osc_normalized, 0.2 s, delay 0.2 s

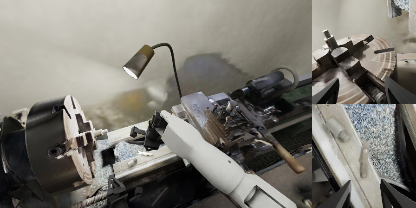R 531 98 95, 0 27 -96, 100 -9 -3, 39. L 368 249 97, 87 48 8, -6 27 -96, 61. Base. Camera 158 62 787, 69 0 -73, 0 -100 0

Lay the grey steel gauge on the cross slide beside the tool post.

[0.009, -0.010, -0.018, -0.001, 0.000, -0.012, 0.13, 0.000, 0.000, 0.000, 0.000, 0.000, 0.000, -0.36, 0.000, 0.000, 0.000]
